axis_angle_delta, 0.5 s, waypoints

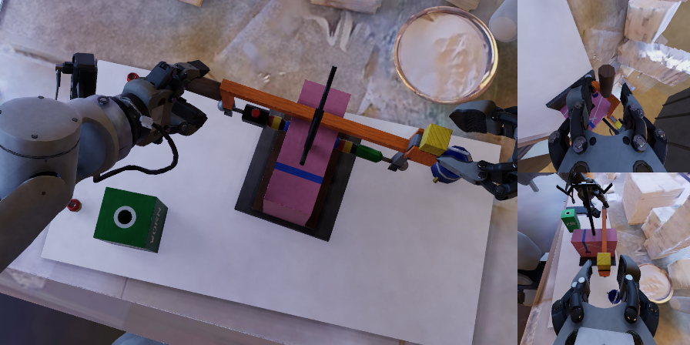R 451 -112 227, -3 92 -38, 100 3 0, 47. L 431 192 136, 68 -31 -66, 70 2 71, 47. Camera 222 25 864, 18 7 -98, 36 -93 0

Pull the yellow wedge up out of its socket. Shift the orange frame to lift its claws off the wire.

right position: -0.2 0.9 -0.4; rotation: -0.29 0.00 0.96 0.3; gripper: 0.0
left position: 0.7 -0.5 -0.6; rotation: -0.89 0.38 -0.23 0.8; gripper: 0.0
